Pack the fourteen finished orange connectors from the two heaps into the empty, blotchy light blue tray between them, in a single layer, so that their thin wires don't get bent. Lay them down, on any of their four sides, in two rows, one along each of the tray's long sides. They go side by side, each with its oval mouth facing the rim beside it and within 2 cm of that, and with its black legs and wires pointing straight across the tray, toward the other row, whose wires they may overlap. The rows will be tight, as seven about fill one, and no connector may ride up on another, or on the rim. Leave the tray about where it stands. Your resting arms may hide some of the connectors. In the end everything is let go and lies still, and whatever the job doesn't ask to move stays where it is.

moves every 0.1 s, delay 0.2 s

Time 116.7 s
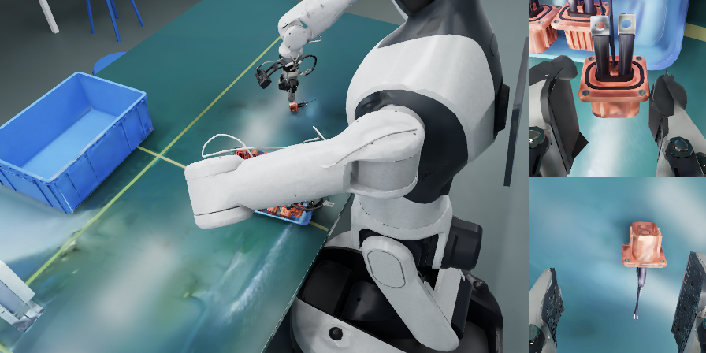C548 R525721547497600500476500597066e587610539 L529725420485596526593522472039e482630358

R500500507500502499500 L506500502500502500490
R500500507500503499500 L506500502
R499500507 L506500502
R499500505500502499500 L506500502
R500500503 L504500502
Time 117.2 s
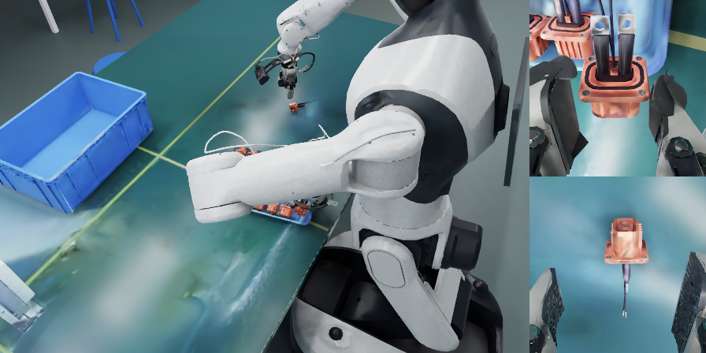C548 R524721550498600500480500598066e586611539 L531725421485595526593522470039e482631361

L502500501e501504497
Le501503496
hold
hold
hold
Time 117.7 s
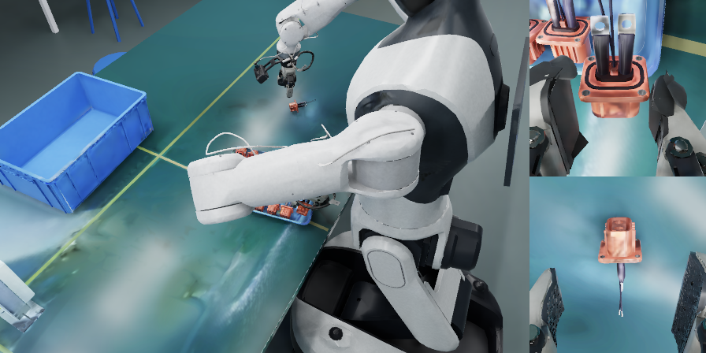C548 R524720551498600500481500598066e586611539 L532725422485595526593522470039e482633362

hold
R510505502500500500495 L498506504
R520510504500500500495 L496511508
R525517505500500500489 L496516507
R522520505501500500492 L497517505
R514523502500500500493 L498517502
R508524500 L499516499
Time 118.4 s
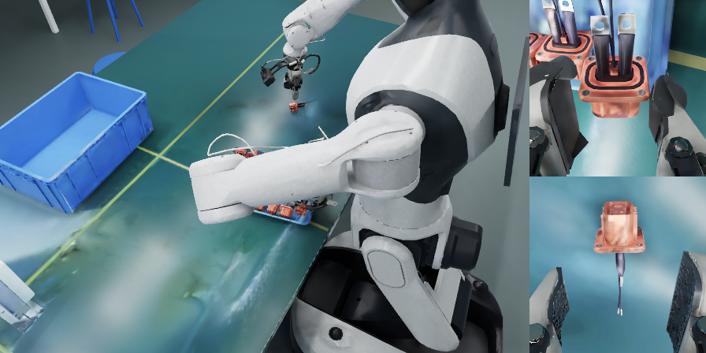C548 R532726553498600501481499598056e589613540 L531730425486595526593522470039e483635363

R503521501 L500513498
R501517500 L500511498
R500512499 L499509499
R500509500e500510501 L499507499
R499505500501500500471e502507501 L499504500499500500514e502505497
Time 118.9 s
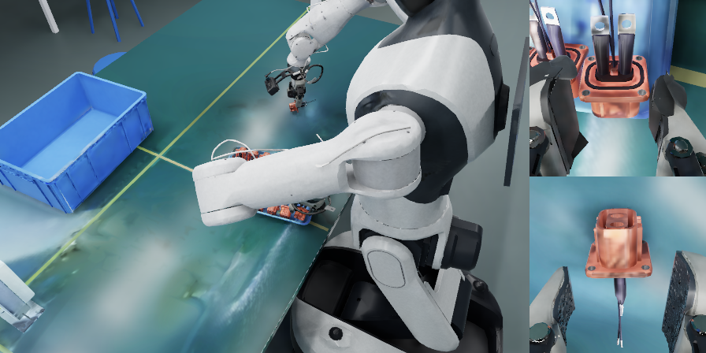C548 R534735553498600500481500598053e588618541 L531736424486595526593522470039e483638364

R501502500500501500471 L500502499499501500507e502504496
R501500500500500500481
R501500501500500500487
R501500500500500500487
R501500500500500500487
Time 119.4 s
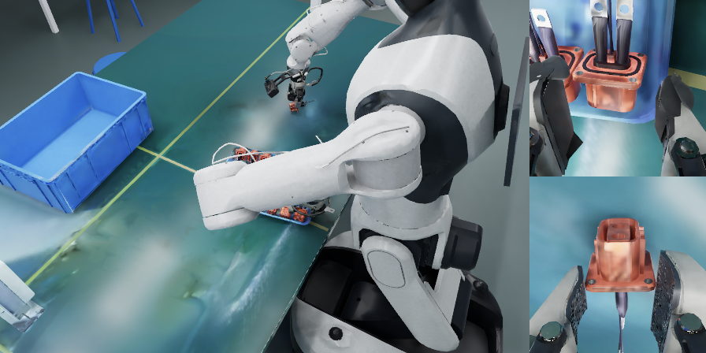C548 R533737553498600500481499598038e588620541 L532737424486596526593522469045e484640364

hold
R500491501 L499493500
R500482500 L499485500
R498468501 L501473502501500500509
R498459501 L501466501501500500509
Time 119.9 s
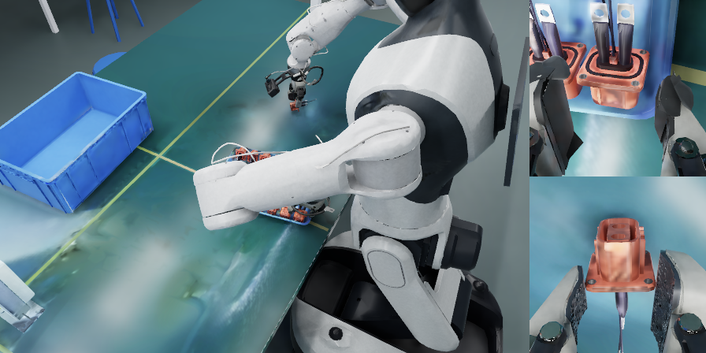C548 R534735553499600500481499598038e589619541 L531735424486596525593522469045e484639363

R497472501 L501477502501500500506
R497489500 L501491502
hold
hold
hold
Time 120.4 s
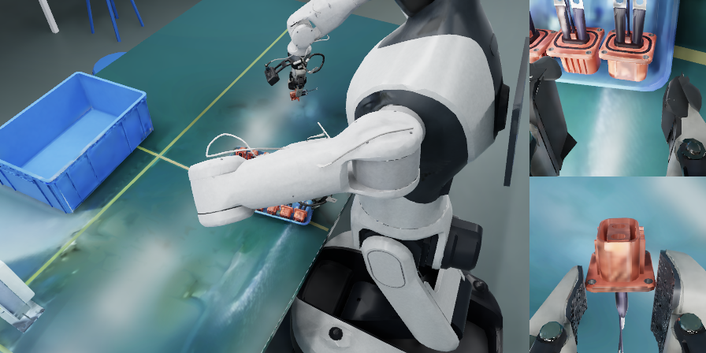C548 R533723553498600501481499598038e594612542 L531726424485595526593522470054e482634362

R503500485500502500490 L497496500500501499512
R506500471500505500490 L493492499500500499512
R506500467499504500490 L490491500501500500508
R505499467500507501490 L490491499502500499513
R505499465500510501490 L489490499502500498512
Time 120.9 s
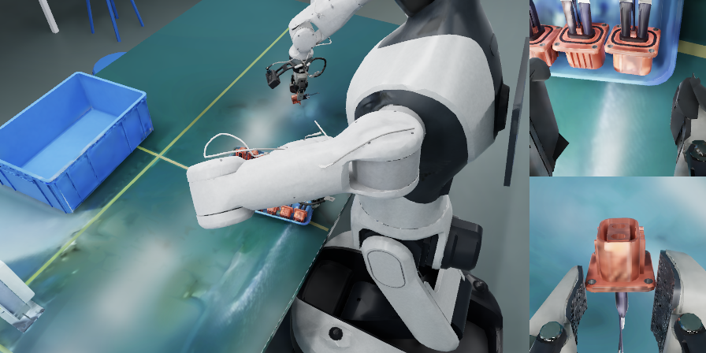C548 R535724546498600501485499599038e595612542 L529724424486596526593522469065e482632359

R505499461499511502490 L487488499502500498508
R503499476500507501490e508505503 L491492500
R504499475500508501490e507507503 L490491499503500499512
R505500469500513502490 L489489499504501497512
R506501464499511502490 L487489498503500497508
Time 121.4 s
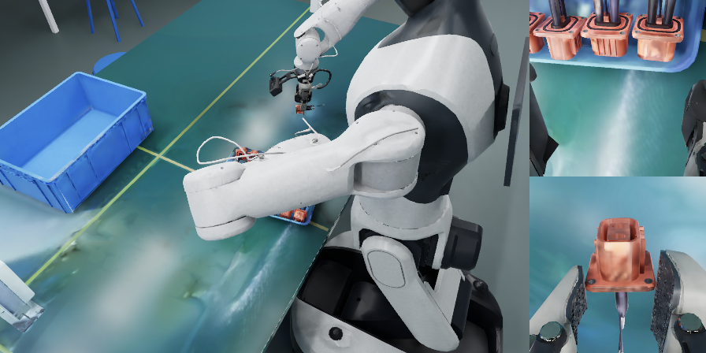C548 R537723532497600502502498600038e598612543 L525720424489595529593520469079e483627350

R505501466499512501490 L486488498504500497513
R506501464499515502490 L486486499506501496512
R505501471499511502490 L488490499505500497507
R506501470499512501490 L487490498506500495500
R505500468500517502490 L487488498508501493500
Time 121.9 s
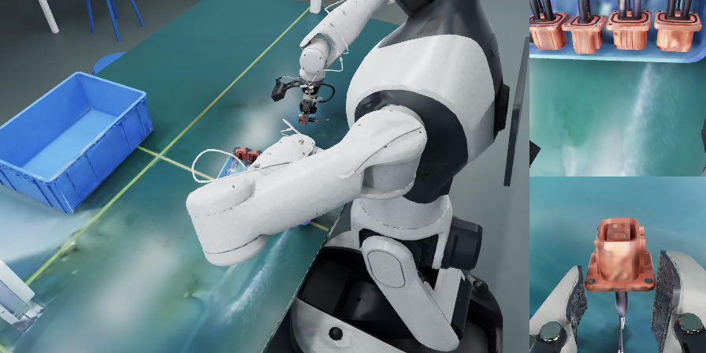C548 R539723516494600504527498596038e599615543 L519714423496593536594516469100e488621336

R507501463499518502490 L481488497510500493500
R507501464498519502490 L483489497511500492500
R506501467498519502490 L483490496510500492500
R506500473501519502490 L484490497509500492500
R506499475501520502490e484502496 L485491497508500493500
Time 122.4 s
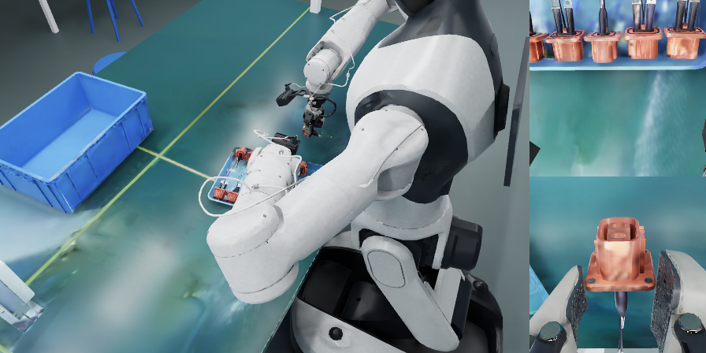C548 R541723500492600504556502583038e598622543 L513708423510585551594508468100e498618321

R507500475500520502490 L485491498508500494500
R505501475499518503490 L486491498507501495500
R504501476498518503490 L486492498506500496500
R504501479498518503490e481497493 L487493498504500497500
R504500481499518502490e480495493 L489493498503500497500
